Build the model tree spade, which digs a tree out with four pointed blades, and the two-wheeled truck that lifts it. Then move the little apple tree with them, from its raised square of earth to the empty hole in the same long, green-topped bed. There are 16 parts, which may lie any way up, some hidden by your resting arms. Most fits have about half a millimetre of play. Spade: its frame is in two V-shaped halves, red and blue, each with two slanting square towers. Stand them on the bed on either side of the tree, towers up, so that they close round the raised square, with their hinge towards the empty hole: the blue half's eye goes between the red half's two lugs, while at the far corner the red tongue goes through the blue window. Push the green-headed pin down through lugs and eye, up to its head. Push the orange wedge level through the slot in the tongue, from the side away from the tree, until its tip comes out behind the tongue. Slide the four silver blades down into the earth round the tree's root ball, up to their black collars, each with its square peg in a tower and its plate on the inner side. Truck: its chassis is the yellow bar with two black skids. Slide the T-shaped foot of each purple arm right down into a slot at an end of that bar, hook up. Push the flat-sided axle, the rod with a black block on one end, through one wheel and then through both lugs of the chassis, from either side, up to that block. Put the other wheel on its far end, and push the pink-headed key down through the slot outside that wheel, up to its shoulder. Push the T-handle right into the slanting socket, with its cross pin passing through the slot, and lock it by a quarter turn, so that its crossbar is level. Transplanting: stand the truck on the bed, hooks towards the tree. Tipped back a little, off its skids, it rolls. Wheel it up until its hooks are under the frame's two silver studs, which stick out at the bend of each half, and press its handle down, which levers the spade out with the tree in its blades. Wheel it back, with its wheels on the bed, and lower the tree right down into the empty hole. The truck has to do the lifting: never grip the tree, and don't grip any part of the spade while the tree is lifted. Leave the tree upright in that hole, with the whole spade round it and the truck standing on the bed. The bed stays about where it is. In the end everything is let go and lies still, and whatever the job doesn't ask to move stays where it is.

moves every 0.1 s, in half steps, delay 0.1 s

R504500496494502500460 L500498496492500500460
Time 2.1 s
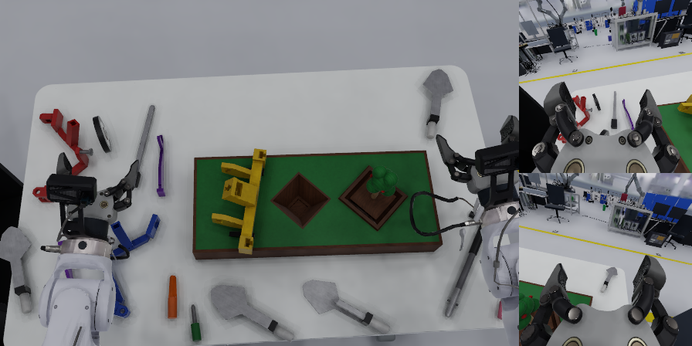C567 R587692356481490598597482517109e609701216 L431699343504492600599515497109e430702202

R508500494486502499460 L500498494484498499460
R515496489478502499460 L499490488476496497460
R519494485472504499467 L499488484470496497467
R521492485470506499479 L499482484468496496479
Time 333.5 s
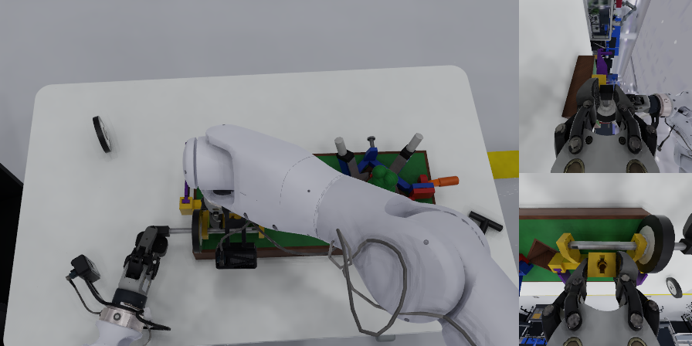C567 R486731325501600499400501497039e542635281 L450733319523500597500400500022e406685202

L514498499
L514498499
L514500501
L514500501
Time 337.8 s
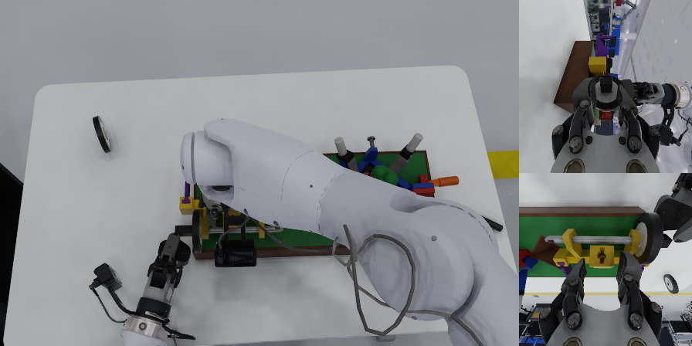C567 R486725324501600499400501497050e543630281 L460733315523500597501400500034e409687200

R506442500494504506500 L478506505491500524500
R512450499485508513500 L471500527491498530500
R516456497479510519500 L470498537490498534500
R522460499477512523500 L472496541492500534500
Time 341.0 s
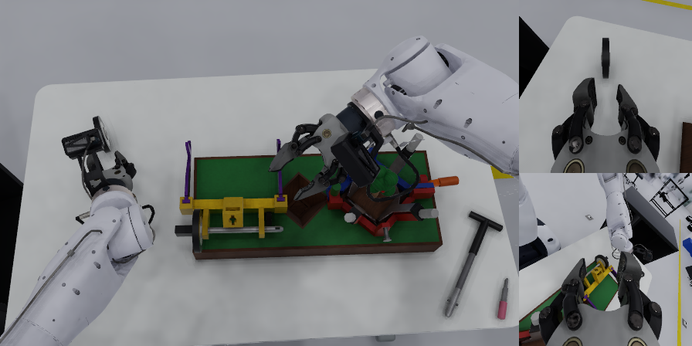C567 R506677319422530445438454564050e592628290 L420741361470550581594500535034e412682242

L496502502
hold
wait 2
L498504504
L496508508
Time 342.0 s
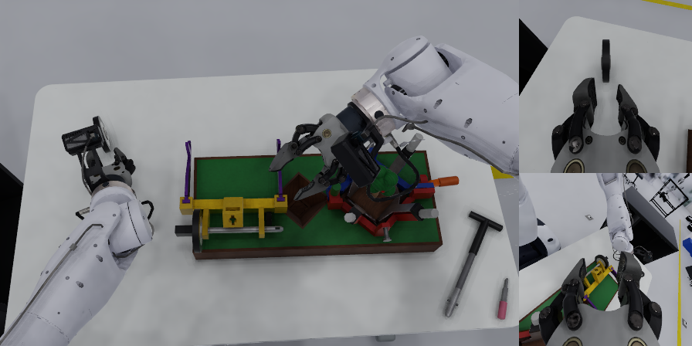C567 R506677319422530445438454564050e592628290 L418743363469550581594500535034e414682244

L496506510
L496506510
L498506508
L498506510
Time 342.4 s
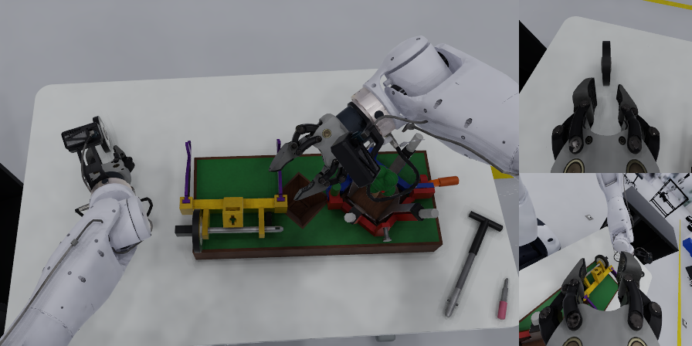C567 R506677319422530445438454564050e592628290 L417745365469550581594500535034e415683245

L497506512
L498504510
L496504510
L497506512
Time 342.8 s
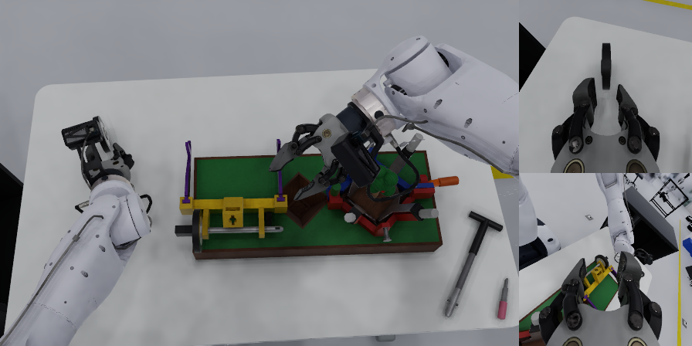C567 R506677319422530445438454564050e592628290 L417746367469550581594500535034e417683247

L498506510
L498506510
L496508510
L496506508
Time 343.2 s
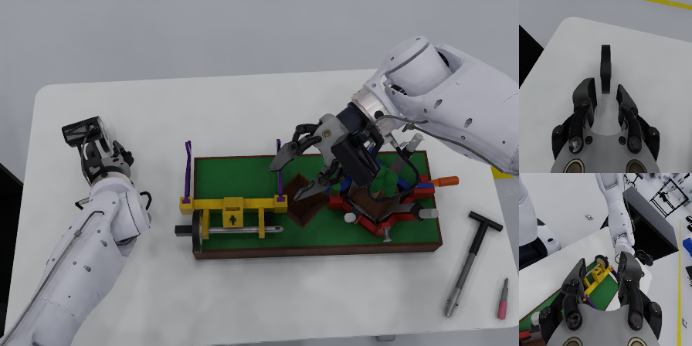C567 R506677319422530445438454564050e592628290 L416747369469550581594500535034e419683249

L498502504
hold
hold
hold
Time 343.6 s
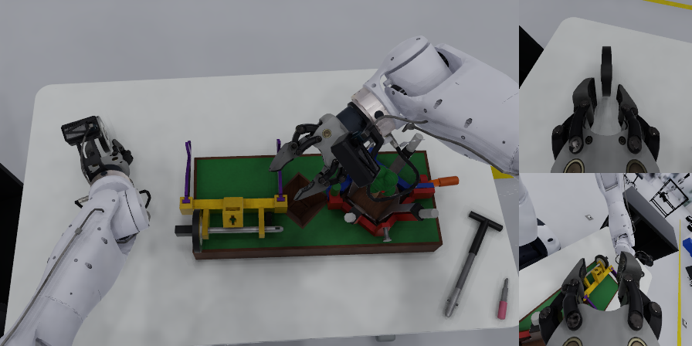C567 R506677319422530445438454564050e592628290 L416747370469550581594500535034e420683250

hold
L502500500498502500466
L500500500500502500466
L498498500500500500480
L498500500500500500488
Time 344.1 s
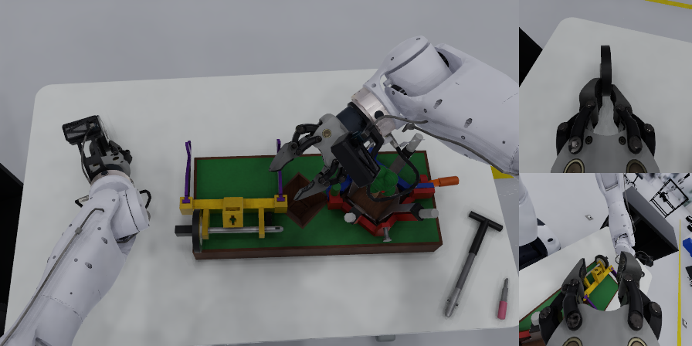C567 R506677319422530445438454564050e592628290 L416747370470550581594500535013e420683250

L498500500500500500488
L500500500500500500488
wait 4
R508494506504502496483 L500488500
R517488513508506490483 L500474500
R531476521517510485489 L512456497504504502490
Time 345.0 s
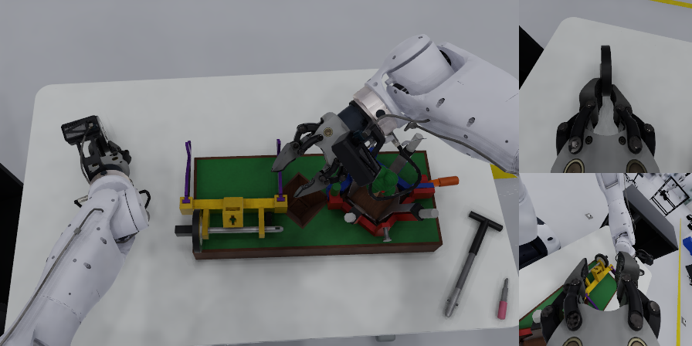C567 R507677320422532447438454564040e593627289 L416746370470550581594500535013e418682249

R539470524521510481500 L524446493508510502490
R539466526521510479500 L545454484512518503490
R537470524519510479500 L557462475516522505490
R529476515515508485500 L551476476512518503490
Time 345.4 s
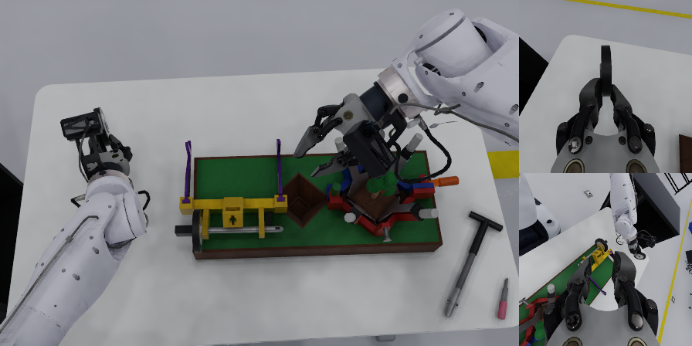C567 R514672325424550459437455563033e599616286 L421736368475543587596500527013e413680245

R527478515515508487500e509450478 L553476476512518503490
R531478518517508483500e503444476 L557466477516522505490
R529480517515506483500 L553474476514520503490
R519484513513506487500 L551476476514520503490
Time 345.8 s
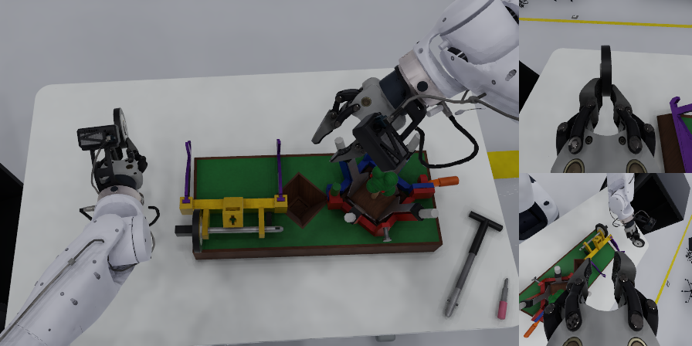C567 R520667329427562469436455562033e602607281 L431730364486533593599501514013e408680239

R517492513513508487500 L559470473516524505490
R514492509510506490500e491464484 L551474474512520503490
R502502502504502494500e480470491 L551474474512520503490e493504478
R494514498502500494500 L557468475516522505490e495506478
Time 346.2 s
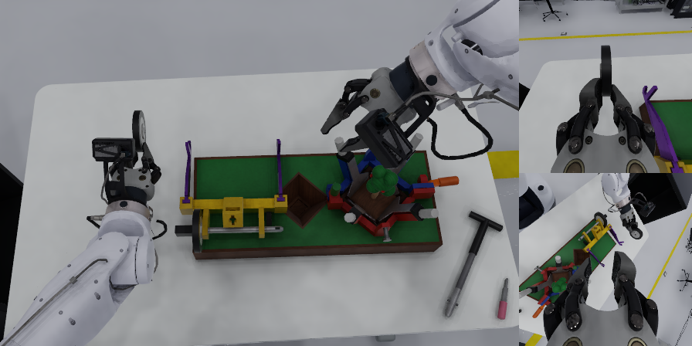C567 R523665331431569478435455562033e602601278 L441724359500523597600503499013e406679235

R490514496 L549474476514518503490
R494508496 L549472476514518503490
R498504498 L557468473516522505490
Re484486497 L553474476514520503490
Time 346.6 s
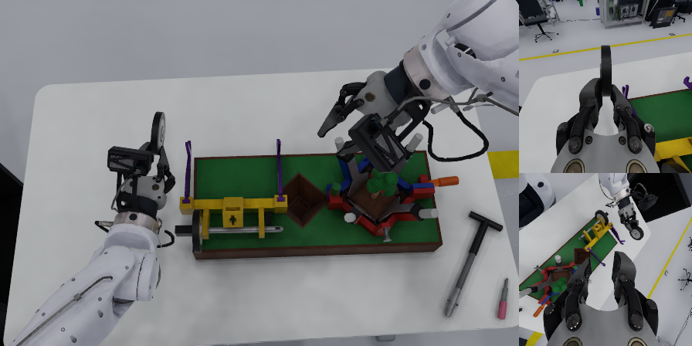C567 R522667331432570478435455561033e600600278 L451717354513512598599507486013e404679231

Re480482495 L549474476514520503490
L555468473516522505490
L549474474514518505490
L551474474514520503490
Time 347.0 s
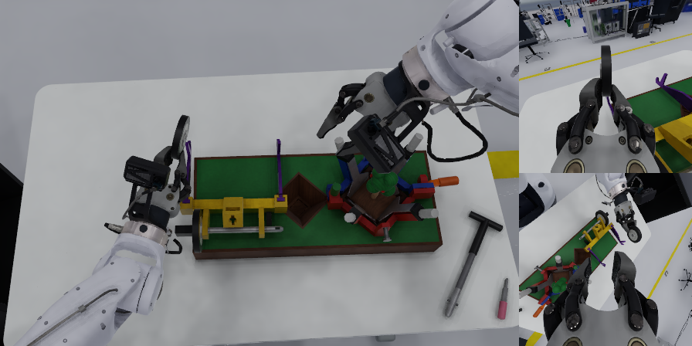C567 R522667331432570478434456561033e598598278 L462711350527502596595513473013e403678230

L557468473516522503490
L549472476514518503490
Re484486495 L549470476514520505490
Re484486495 L555466475516522505490
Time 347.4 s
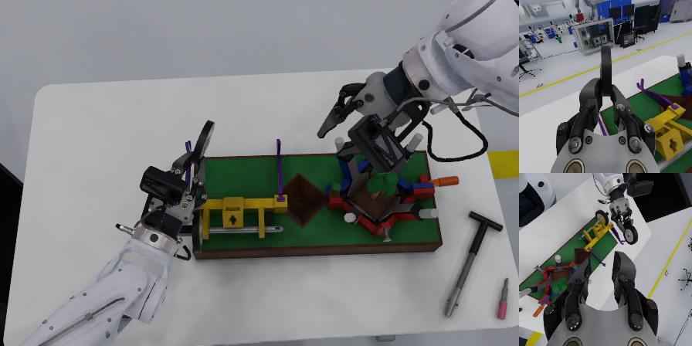C567 R522667331432570478435455561033e598598278 L472705345541493591590519461013e403678230

L549468478514518503490
L551468476514520503490
L559464473518524503490
L551468478514518503490e508508504
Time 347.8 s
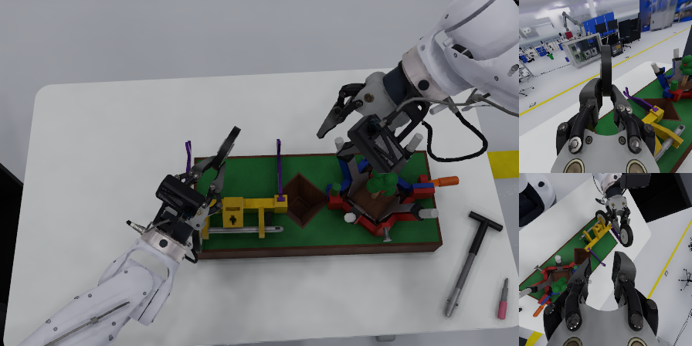C567 R522667331432570478434456561033e597597278 L482698340554485583583527451013e403677231

L549472478514518503490e508508504
L555466473516522503490
Re488490497 L549470478514518503490
Re486490497 L545470480514516503490
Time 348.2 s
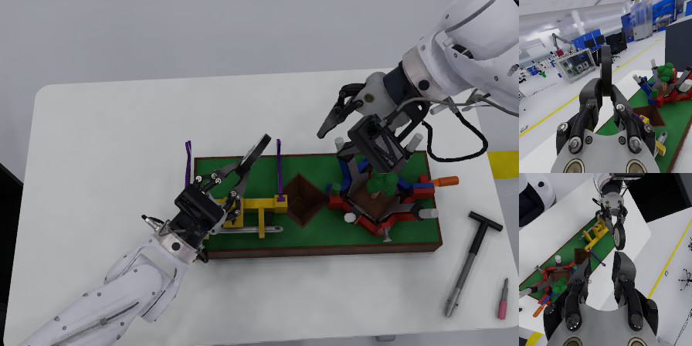C567 R522667331432570478435455561033e596596277 L493692335565478572575535443013e404678233

L545472478512518503490
L539476482510516502490
L531478485510512502490
L520486491506508500490
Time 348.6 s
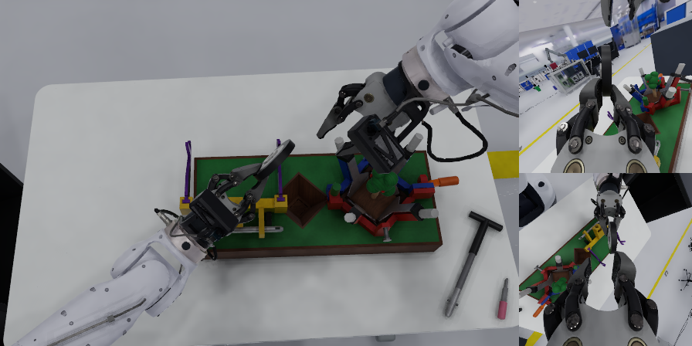C567 R522667331432570478434456561033e595596277 L500687331573474563567541438013e405678236

L518490491504506500490
L518492491504506500490
L518490491504506500490
L516490493504506500490
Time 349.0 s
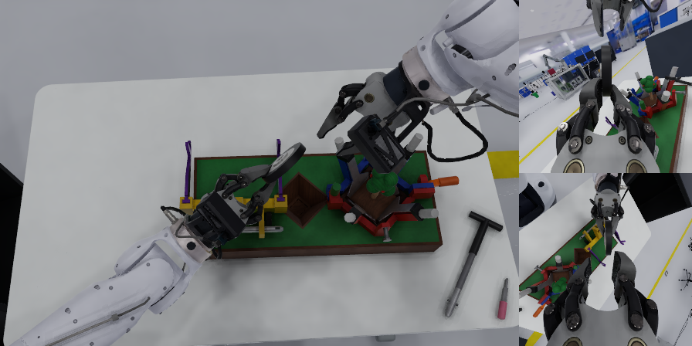C567 R522667331432570478434456561033e595595277 L504685330576473559564544437013e405678237

L516490493504506500490
Re490492498 L514490493504506500490
Re488492497 L514492495504506502490
L508496496
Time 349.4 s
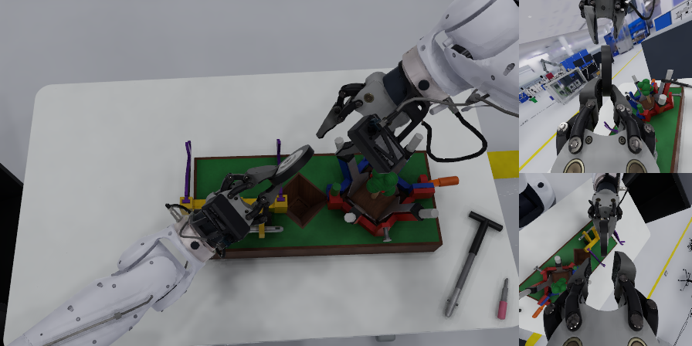C567 R522667331432570478435455561033e594595277 L506683328578471555562546436013e406678238

L504498498
hold
hold
R496504500
R490508498
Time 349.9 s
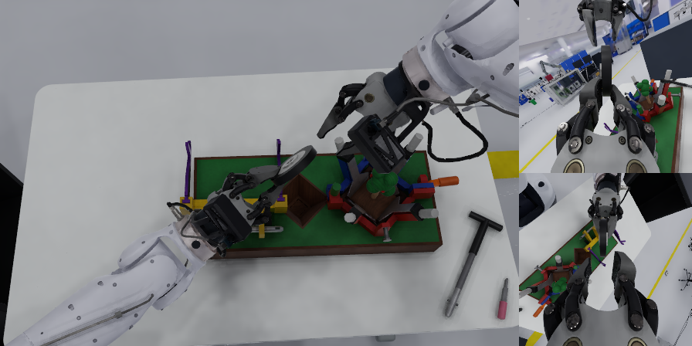C567 R522667331432570478434456561033e593595277 L507683328579472554561547436013e406678238

R490510498
R490510496
R490510496500500502500
R490510496
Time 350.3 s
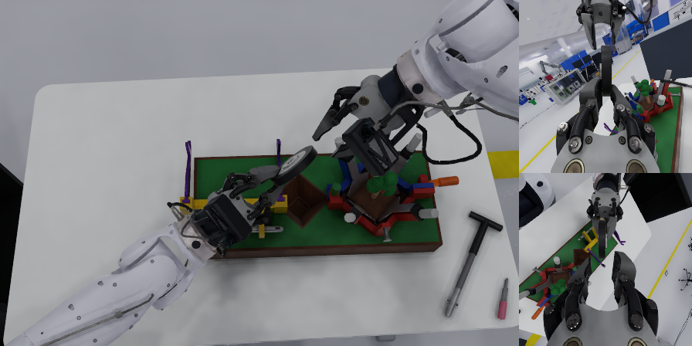C567 R520669331432570478435455561033e592595277 L507683328579472554561547436013e406678238

R490510496
R490510498
R490510496
R490510496
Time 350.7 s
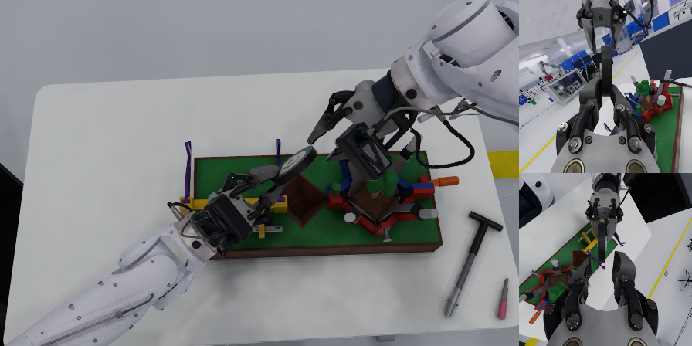C567 R519671330432570478435455561033e592596278 L507683328579472554561547436013e406678238

R488510495
R488510495
R488510495
R488510495
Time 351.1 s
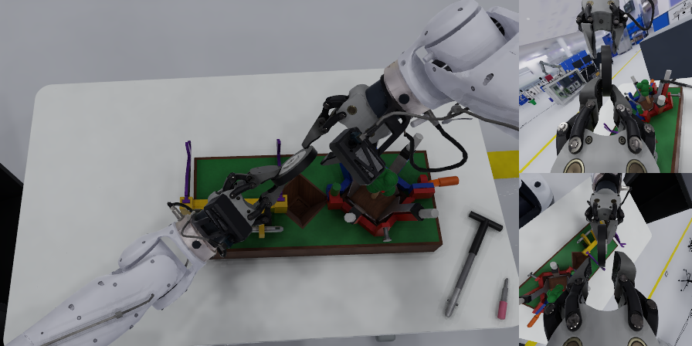C567 R517673330432570478435455561033e591596278 L507683328579472554561547436013e406678238

R490510496
R490510496
R488510497
R488510495
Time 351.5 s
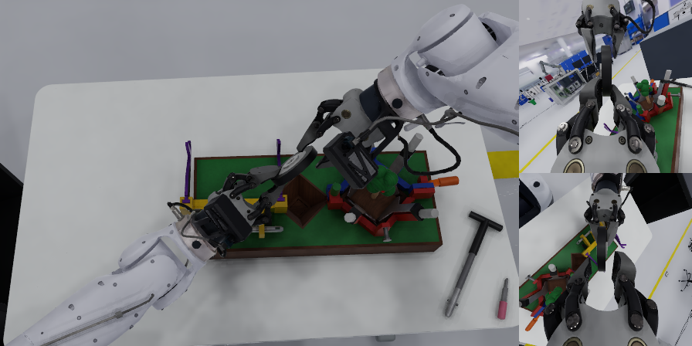C567 R515674329432570478435455561033e591597279 L507683328579472554561547436013e406678238

R494506498
hold
hold
hold
R498500500502500500466
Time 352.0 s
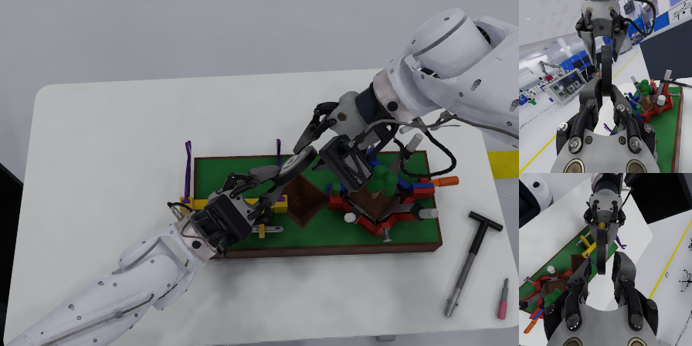C567 R514675329432570478435455561033e590597279 L507683328579472554561547436013e406678238

R498500500502500500466
R500498500500500500480
R500498500500500502487
R500498500500500502487
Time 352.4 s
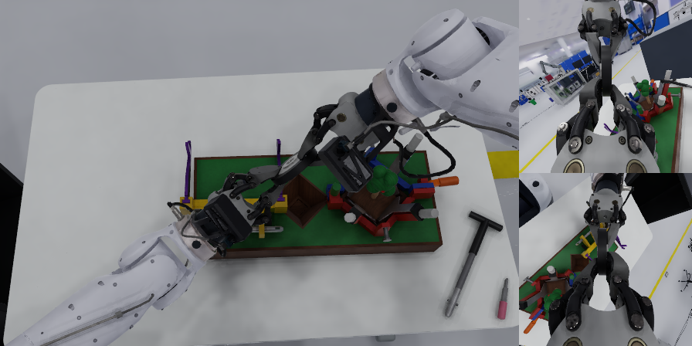C567 R514675329432570478435455561013e590597279 L507683328579471554561547436013e406678238

R500498500500500500487
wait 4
L500502500500500500514
L500502500500500500514
L500502502500500500512
hold
hold
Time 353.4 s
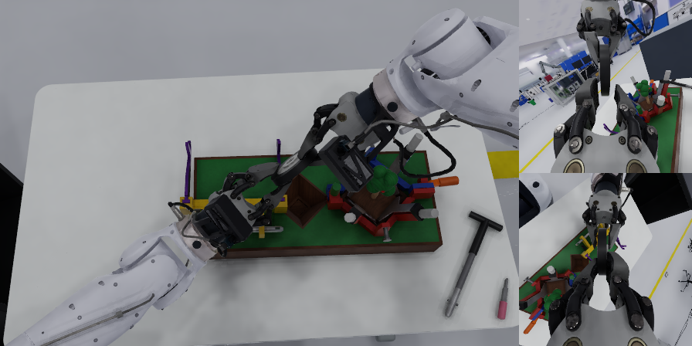C567 R514675329431569478435455561013e590597279 L507683328579471554560547435026e406678238

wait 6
L488502493500500500510
L479506485500500500510
L463516476498500500506
L455518470
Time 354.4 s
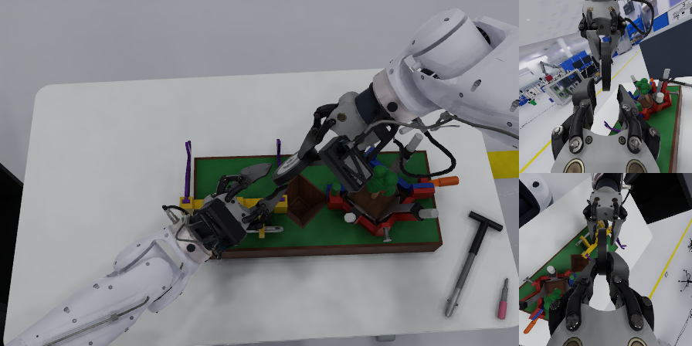C567 R514675329431570478435455561013e590597279 L504684326579471554560547436036e404676236

R500516498504496496490 L447530475492504508500
R502530494508490490490 L447536481485508511500
R503548488511486482490 L442540489481512517500
R505560486513482479490 L442544495477514519500
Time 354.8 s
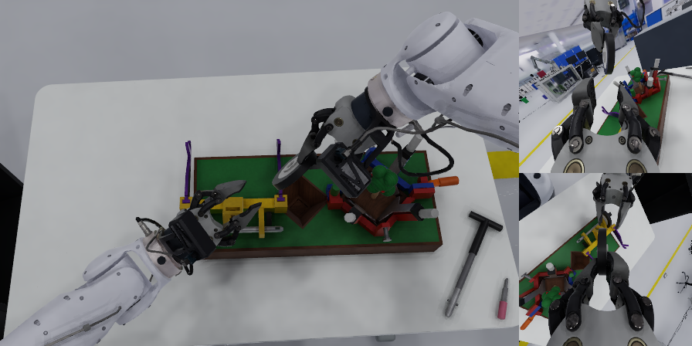C567 R514679328436574479430455556013e588597280 L494690321583480551555545429036e399671231

R503542488509488486490 L458526504485508513500
R504542490509488484490 L460528502485508513500
R506554490513482479490 L450540498479512519500
R503542488509486484490 L456532504485506515500
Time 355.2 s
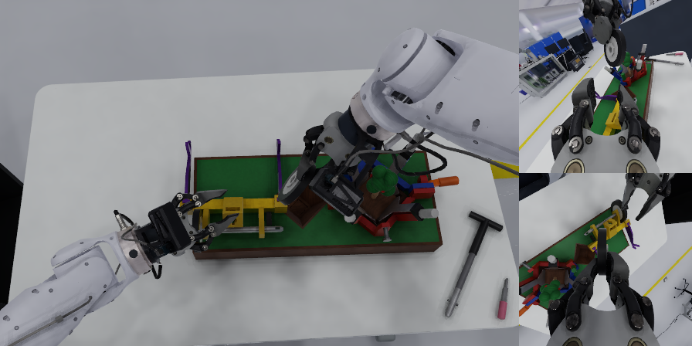C567 R515689327449583480419461544013e583597280 L485697321589496545543539419036e395665230

R505544488509488484490 L458528502485508513500
R506556490515484481490 L450542496479514519500
R503544486509486484490 L456528504487508515500
R505544486509486484490 L458528504485508513500
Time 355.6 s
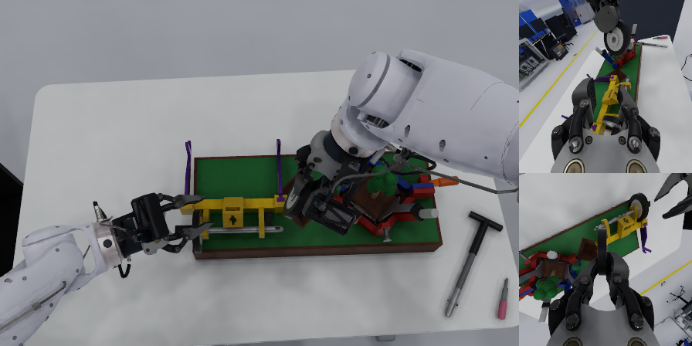C567 R516699325461591482411468532013e576598281 L476704320592512538532533411036e394662230

R508554490515484481490 L450542496477514517500
R505544486509488484490 L458528504485508513500
R505544486509488484490 L460526504487508513500
R508556490513482479490 L450538496479514519500
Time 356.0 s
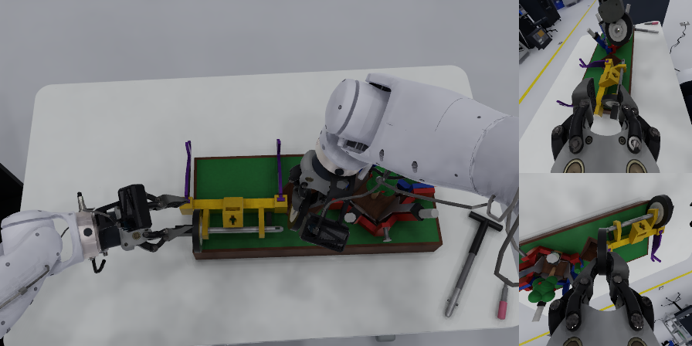C567 R517708323474596487405477521013e570599281 L468711320593525528522524405036e394661233

R505544484507486484490 L458528502485508513500
R503542488509488484490 L462526504487506511500
R506546492513486483490 L460536496481512515500
R505544484509486484490 L460528502485508515500
